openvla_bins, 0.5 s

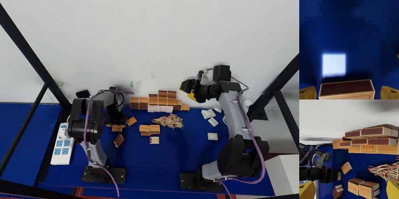R 172 -39 794, -64 -3 77, 68 44 59, 67. L -182 144 937, 6 66 74, 99 2 -10, 59. Camera 881, 3 -56 -83

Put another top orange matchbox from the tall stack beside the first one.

128 128 128 128 128 128 180 128 126 124 128 128 128 161
